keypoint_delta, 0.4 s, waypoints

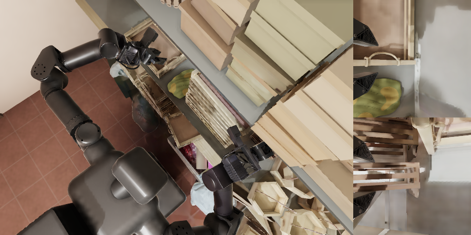R 418 754 159, 88 1 47, 1 -100 0, 49. L -79 972 620, 50 77 41, 63 0 -78, 46. Camera 1531, 0 96 28, 100 0 0

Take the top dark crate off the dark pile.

R430434422501454499500539499 L500500500503500496497500504
